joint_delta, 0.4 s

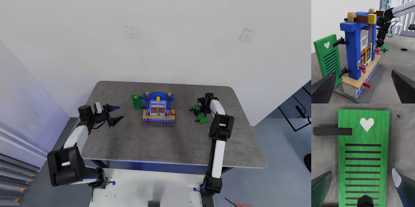R joints -6 138 118 -52 -7 -22, 529 -350 16, 24 7 -97, 28 -96 0, 82. L joints 17 78 46 3 76 29, 344 231 243, 49 -86 -14, -87 -50 2, 75. Camera -105 -5 890, 64 3 -77, 5 -100 1

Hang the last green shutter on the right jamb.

R500503501499501500441 L500500500500500500501
